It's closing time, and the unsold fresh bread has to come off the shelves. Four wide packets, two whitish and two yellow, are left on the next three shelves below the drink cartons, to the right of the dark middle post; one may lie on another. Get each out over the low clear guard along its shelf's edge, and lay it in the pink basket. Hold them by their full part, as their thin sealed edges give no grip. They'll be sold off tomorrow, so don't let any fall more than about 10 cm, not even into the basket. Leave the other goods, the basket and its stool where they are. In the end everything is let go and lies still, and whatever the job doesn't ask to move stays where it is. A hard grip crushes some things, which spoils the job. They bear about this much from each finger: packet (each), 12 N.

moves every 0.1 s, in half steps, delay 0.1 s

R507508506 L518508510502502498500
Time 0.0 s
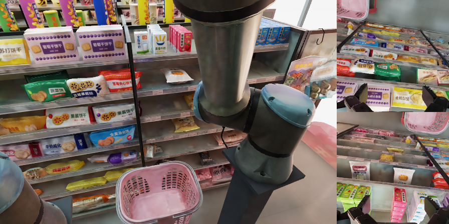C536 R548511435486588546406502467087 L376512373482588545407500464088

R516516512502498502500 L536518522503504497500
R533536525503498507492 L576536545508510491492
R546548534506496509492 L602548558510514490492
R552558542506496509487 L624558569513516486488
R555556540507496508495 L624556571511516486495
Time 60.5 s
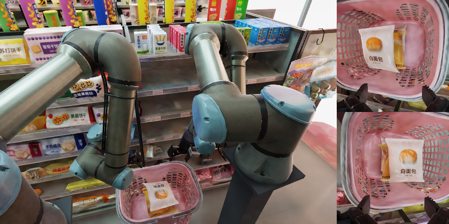C536 R509698411466594501409468474087 L454698397529594518408533480087

hold
hold
hold
hold
hold
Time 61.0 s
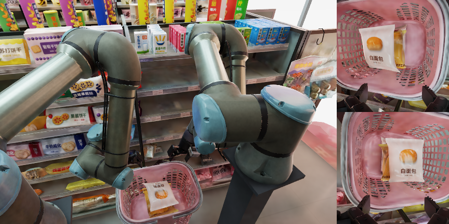C536 R509698411466594501409468473087 L454698398529594518408533480087

hold
hold
hold
hold
hold
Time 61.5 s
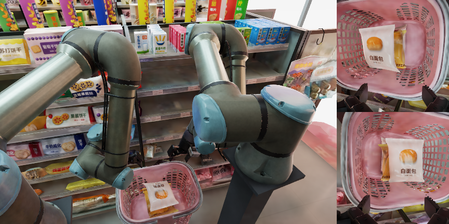C536 R509698411466594501409468473087 L454698398529594518408533480087

done
